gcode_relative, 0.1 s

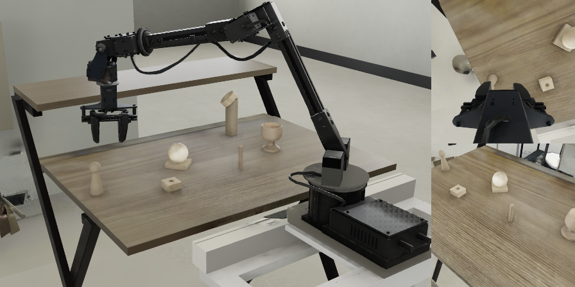R 331 256 107, 0 4 -100, -35 -94 -3, 39. Camera -609 640 454, 78 -52 -34, -55 -84 1

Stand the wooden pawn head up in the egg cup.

G91 G1 X-1.6 Y6.7 Z-1.9 A0.0 B0.0 C0.0 S38.5
